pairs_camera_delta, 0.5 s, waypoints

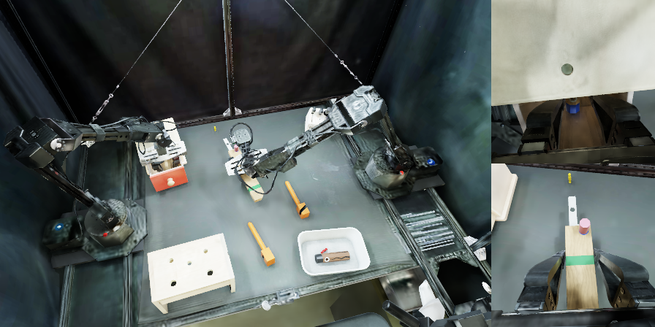R -25 -15 1090, -32 -15 94, 91 -32 26, 42. L -275 20 1074, -4 47 88, 95 -27 19, 33. Camera 905, -1 -61 -79

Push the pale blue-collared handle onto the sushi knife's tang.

R: position x=+0 y=+0 z=+0 grip=-16 | L: position x=-3 y=-3 z=+7 rotation rx=+0.5 ry=-0.3 rz=-0.1 grip=-1
